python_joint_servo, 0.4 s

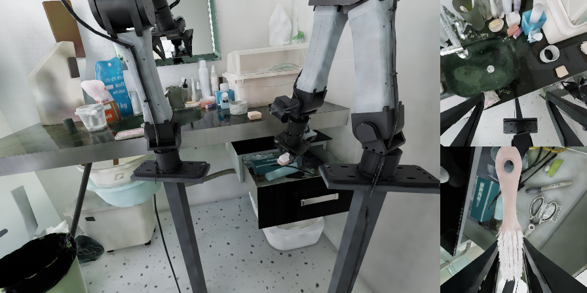R joints 40 105 26 9 13 82, 239 -99 185, 40 5 -91, -63 -70 -32, 33. L joints 12 77 98 -84 6 10, 275 289 566, 46 -1 -89, 0 -100 1, 98. Camera -412 -2 539, 88 22 -42, 20 -98 -10
right.servo_j([0.693, 1.832, 0.462, 0.159, 0.220, 1.428])
right.gripper.move(0.033)
left.servo_j([0.208, 1.350, 1.715, -1.472, 0.102, 0.181])
left.gripper.move(0.098)

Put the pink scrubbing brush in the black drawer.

right.servo_j([0.617, 2.416, 0.616, 0.609, 0.192, 1.348])
right.gripper.move(0.000)
